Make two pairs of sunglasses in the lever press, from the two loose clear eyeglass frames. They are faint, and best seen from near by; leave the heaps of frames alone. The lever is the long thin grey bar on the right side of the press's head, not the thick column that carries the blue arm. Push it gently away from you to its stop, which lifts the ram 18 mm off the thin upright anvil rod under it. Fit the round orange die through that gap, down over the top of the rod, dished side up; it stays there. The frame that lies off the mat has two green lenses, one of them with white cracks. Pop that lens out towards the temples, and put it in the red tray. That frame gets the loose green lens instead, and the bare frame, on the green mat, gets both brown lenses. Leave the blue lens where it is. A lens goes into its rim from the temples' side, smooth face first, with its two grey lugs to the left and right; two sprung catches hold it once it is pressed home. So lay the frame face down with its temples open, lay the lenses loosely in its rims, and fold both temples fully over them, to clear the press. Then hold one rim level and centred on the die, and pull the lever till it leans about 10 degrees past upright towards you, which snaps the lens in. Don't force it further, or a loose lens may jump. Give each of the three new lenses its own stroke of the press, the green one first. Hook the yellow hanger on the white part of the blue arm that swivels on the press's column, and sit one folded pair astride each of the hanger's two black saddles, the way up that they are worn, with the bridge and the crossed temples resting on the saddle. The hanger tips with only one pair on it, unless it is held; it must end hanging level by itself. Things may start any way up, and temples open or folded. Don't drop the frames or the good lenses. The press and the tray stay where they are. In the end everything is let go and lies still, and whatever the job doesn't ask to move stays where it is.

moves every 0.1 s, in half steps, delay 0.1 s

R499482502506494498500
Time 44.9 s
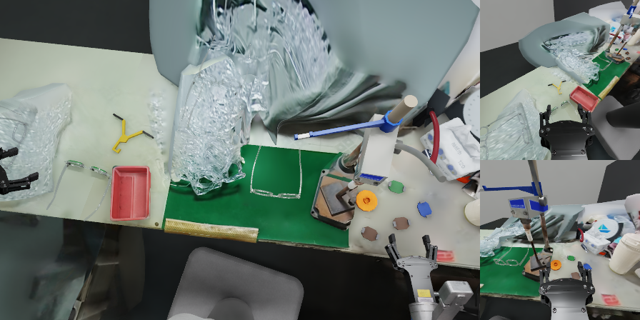C574 R598712267503525597600501496070e549695140 L385687304558559556570500428070e372654192

R495464506512488497500
R496434509519480492500
R495412512526472488500
R496394516532466487500
R495388518533464486500
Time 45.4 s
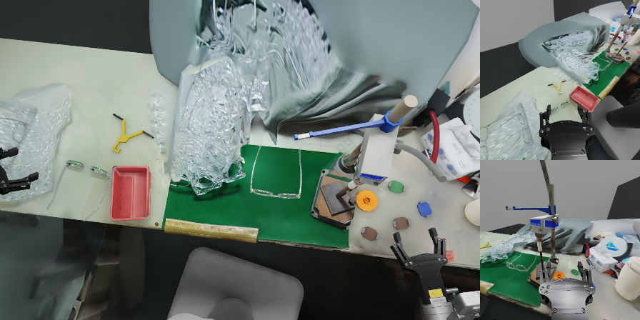C574 R595696269485509599599496515070e556696142 L385687304558559556570500428070e372654192

R495382518535464484500
R495382518535462486500
R495380518535462486500
R495378520535464486500
R493388519533466486500e601472560
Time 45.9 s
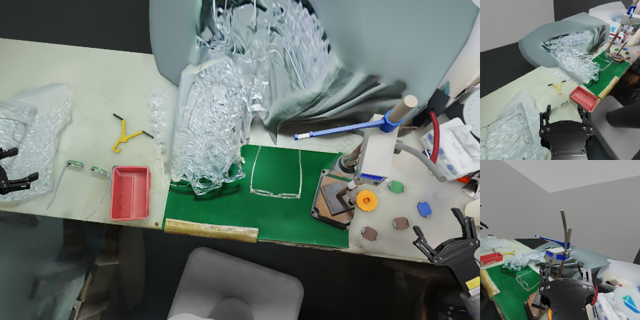C574 R592667272452483586587476544070e576697154 L385687304558559556570500428070e372654192

R492398517530468487500e597458555
R494432514518478489500
R497452511514486492500
R499474504508492498500e528478511
R501490502e519482494
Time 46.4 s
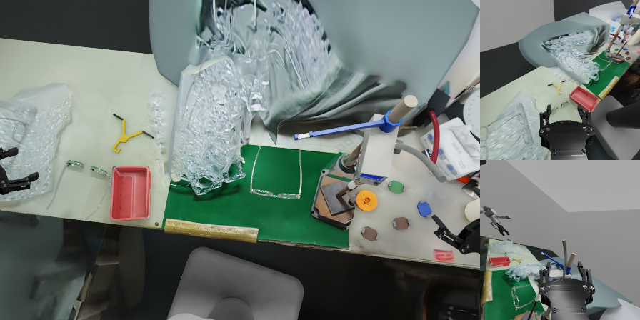C574 R590648275434471569574460554070e593692166 L385687304558559556570500428070e372654192

R500504500
R500504500
hold
hold
R489496514
R478490525
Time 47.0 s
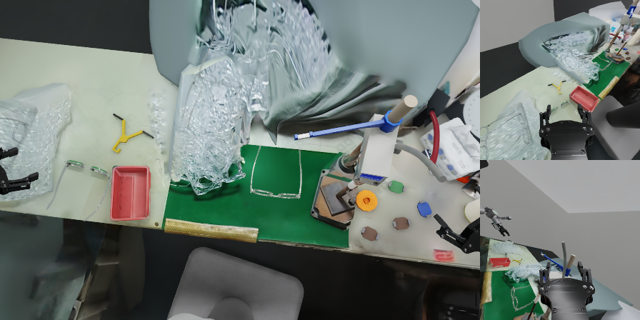C574 R590647276433471569574460554070e595689166 L385687304558559556570500428070e372654192

R463482538
R455478546501498498500e527480521
R452476549e531478526
R451478548501496498500
R459478539
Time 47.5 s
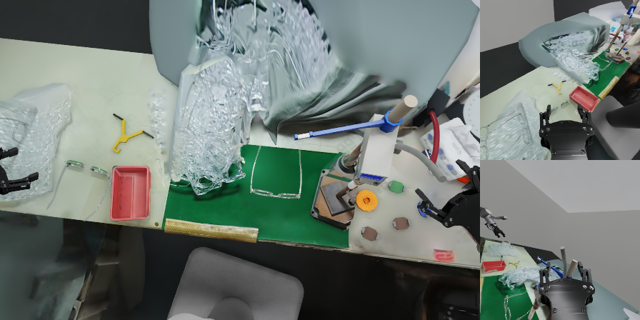C574 R581644287433471569574460555070e599687171 L385687304558559556570500428070e372654192

R469480530
R484488515502498499460
R493492504500498500460
R498496501500500500460
R500498500500500500477
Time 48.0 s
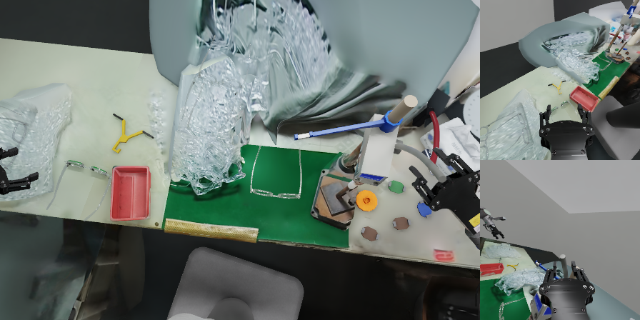C574 R576641292432471568573460555033e600687176 L385687304558559556570500428070e372654192

R500498500500500500489
hold
hold
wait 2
R501494512492500502500
R505490524484500503500
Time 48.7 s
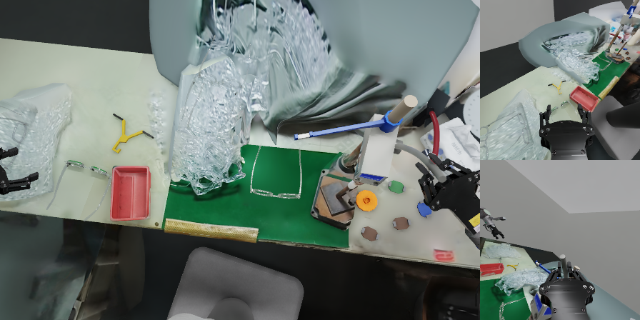C574 R576641292432472568573461556017e601686177 L385687304558559556570500428070e372654192

R513480544471500506500
R518472561459500510500
R524472574455502509500
R525474580452502508500
R527480584451502510500
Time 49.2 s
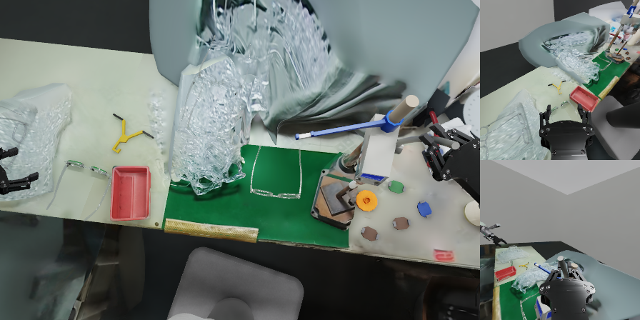C574 R579639306433492573574490567017e608677187 L385687304558559556570500428070e372654192

R527484586453504510500
R525492586453502510500
R523500585451502512500
R520504575457502510500
R517504564465502508500
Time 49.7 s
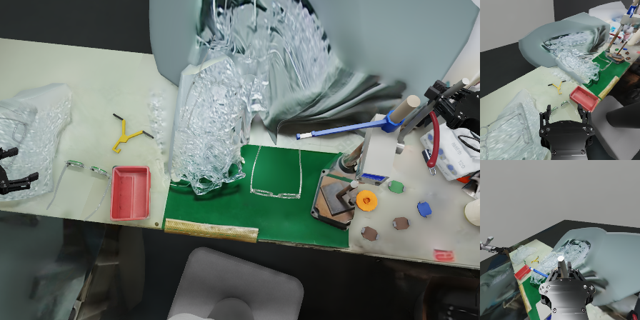C574 R584642326432521571573529561017e610663211 L385687304558559556570500428070e372654192

R513500546475502507500
R509498531485502504500
R507500517494502500500
R504498507
R504498499502500499500
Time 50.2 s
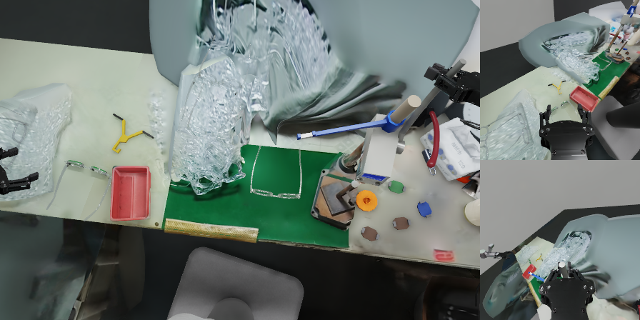C574 R586643335432530567572542555017e608654222 L385687304558559556570500428070e372654192

R502496493506500498500
R503498495504500499519
R501502498502500499519e507496490
R502504499500500500513e506494492
R504504499
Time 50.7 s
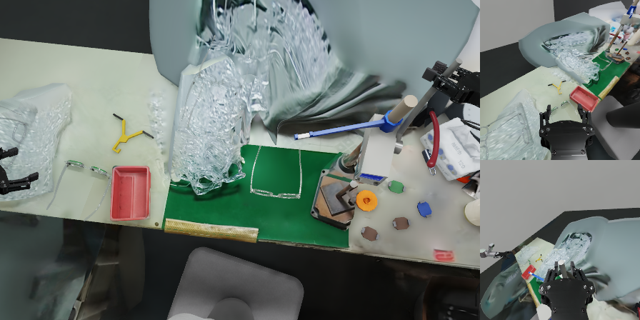C574 R586642334432528567572540556034e608654221 L385687304558559556570500428070e372654192

hold
hold
hold
R515496487
R528490473
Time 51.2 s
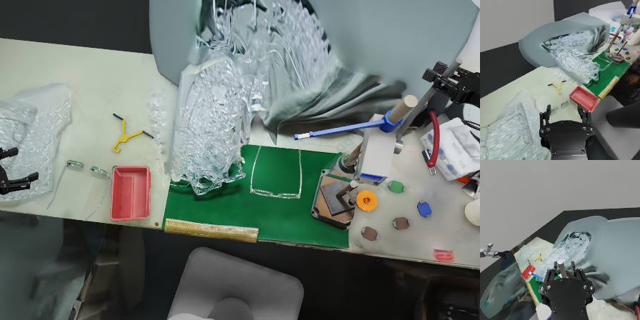C574 R586642334432529567572540556035e609653220 L385687304558559556570500428070e372654192

R541486463
R546486457
R535504463501500498534
R523522472501498496534e518492463
R509560474500494492522e514502463
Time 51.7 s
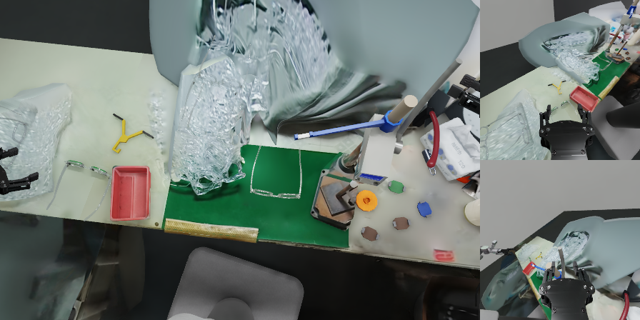C574 R595641325431528567572539557056e613652213 L385687304558559556570500428070e372654192

R509586474500494487506
R505610467500488485500
R505630459499486484500
R508632456499486482500
R509632452496486480500
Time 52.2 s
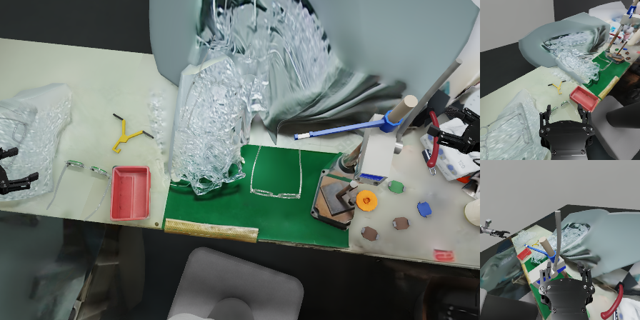C574 R596664317429535561570528565069e615655204 L385687304558559556570500428070e372654192

R507628452496484480500
R506628450498484478500
R506628450498486478500
R504628449496484478500
R496628451496484480500
